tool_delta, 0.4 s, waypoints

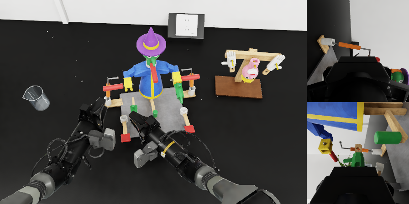R -50 726 348, -70 0 71, 2 100 1, 26. L -146 695 374, 35 14 93, 0 -99 15, 31. Camera 824, 1 87 49, 100 -1 0

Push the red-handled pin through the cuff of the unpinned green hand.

R491454499514495496474 L483547494485492508499
